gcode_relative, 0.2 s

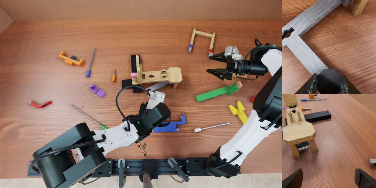R 410 -271 122, 30 88 -36, 95 -32 0, 63. L 252 -39 40, 60 -31 -74, -36 -93 10, 27. Camera 62 30 787, 31 0 -95, -1 -100 0

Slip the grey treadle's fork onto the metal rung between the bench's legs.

T1 G91 G1 X0.0 Y0.0 Z0.0 A0.0 B0.0 C0.0 S63.4
T2 G91 G1 X0.0 Y0.0 Z0.0 A0.1 B-0.1 C0.2 S16.3
